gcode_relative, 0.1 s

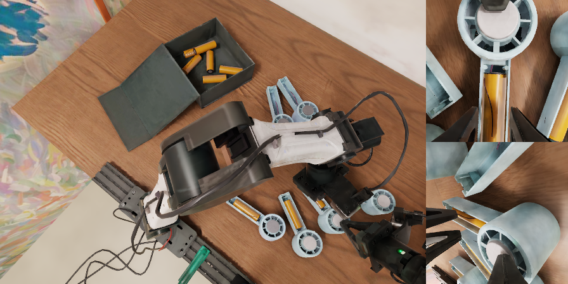R 257 -103 68, 19 65 -74, -22 -70 -68, 0. L 281 -18 63, -14 -41 -90, -96 28 2, 24. Camera 57 118 704, 26 21 -94, 61 -79 -1

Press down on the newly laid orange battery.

T2 G91 G1 X-2.7 Y1.4 Z-8.9 A0.6 B0.9 C-0.1 S6.1
